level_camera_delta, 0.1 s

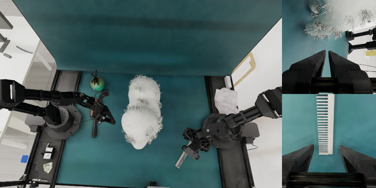R 308 989 160, -6 99 -8, -79 0 61, 43. L -129 867 246, 76 47 -44, 10 -76 -64, 0. Camera 1010, 2 90 43, 100 -2 0

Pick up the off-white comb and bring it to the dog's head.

R501505498500499500499 L500500500
